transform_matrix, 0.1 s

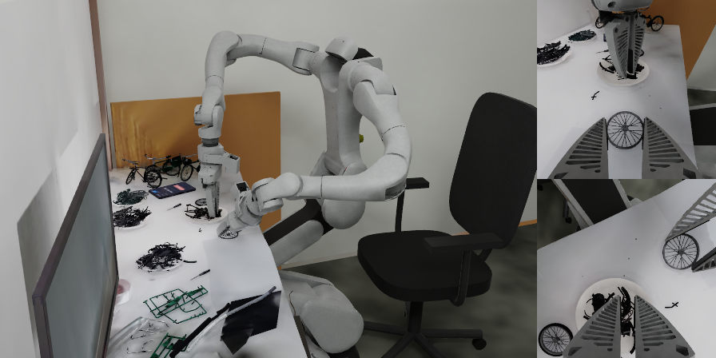R 436 -66 37, -1 0 -100, 56 83 0, 21. L 421 65 19, 12 -76 -64, -99 -15 0, 60. Camera 884 1682 809, -33 -88 -34, -94 35 0
right matrix: -0.828 0.561 -0.005 0.436 0.561 0.828 0.001 -0.066 0.005 -0.002 -1.000 0.037; gripper: 0.021
left matrix: 0.099 -0.988 0.117 0.421 -0.633 -0.153 -0.758 0.065 0.767 0.001 -0.641 0.019; gripper: 0.060

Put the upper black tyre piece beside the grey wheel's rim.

right matrix: -0.826 0.564 0.001 0.438 0.564 0.826 -0.003 -0.067 -0.003 -0.002 -1.000 0.035
left matrix: 0.100 -0.988 0.117 0.421 -0.634 -0.154 -0.758 0.065 0.767 0.001 -0.642 0.019; gripper: 0.057
